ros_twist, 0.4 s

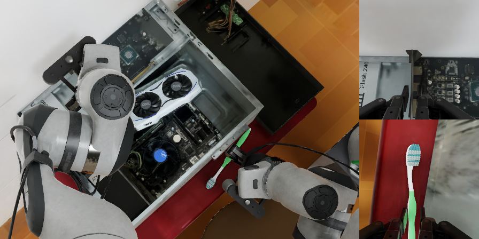R 233 -67 20, 52 5 -85, 84 16 52, 23. L 555 94 204, 41 1 -91, 2 -100 0, 17. Camera 209 137 1250, 15 -13 -98, -67 -74 0

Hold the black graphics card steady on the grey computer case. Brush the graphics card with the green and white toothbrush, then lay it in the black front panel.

right_twist: {linear: {x: -0.005, y: -0.002, z: -0.001}, angular: {x: 0.00, y: -0.01, z: 0.00}}
right_gripper: {position: 0.000}
left_twist: {linear: {x: 0.000, y: 0.000, z: 0.000}, angular: {x: 0.00, y: 0.00, z: 0.00}}
left_gripper: {position: 0.000}
